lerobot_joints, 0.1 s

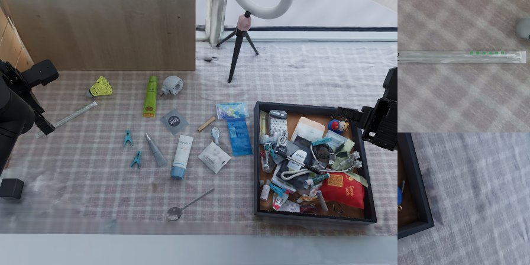R joints -62 -78 68 -98 -122 31 -49, 543 -466 128, 52 -19 -83, -35 -94 0, 76. L joints -56 46 -43 -70 -38 49 -92, 555 444 84, 10 9 -99, -80 -58 -13, 60. Camera 155 3 863, 42 -2 -91, -1 -100 2
{"right_j1.pos": -62.1, "right_j2.pos": -77.5, "right_j3.pos": 67.6, "right_j4.pos": -98.1, "right_j5.pos": -121.7, "right_j6.pos": 30.5, "right_j7.pos": -49.4, "right_grip.pos": 70, "left_j1.pos": -55.5, "left_j2.pos": 45.5, "left_j3.pos": -42.9, "left_j4.pos": -70.3, "left_j5.pos": -37.8, "left_j6.pos": 49.5, "left_j7.pos": -91.8, "left_grip.pos": 55}

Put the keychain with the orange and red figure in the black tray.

{"right_j1.pos": -62.5, "right_j2.pos": -79.5, "right_j3.pos": 67.1, "right_j4.pos": -100.6, "right_j5.pos": -123.1, "right_j6.pos": 30.8, "right_j7.pos": -50.3, "right_grip.pos": 71, "left_j1.pos": -55.7, "left_j2.pos": 47.1, "left_j3.pos": -43.6, "left_j4.pos": -73.8, "left_j5.pos": -38.0, "left_j6.pos": 51.2, "left_j7.pos": -93.8, "left_grip.pos": 56}
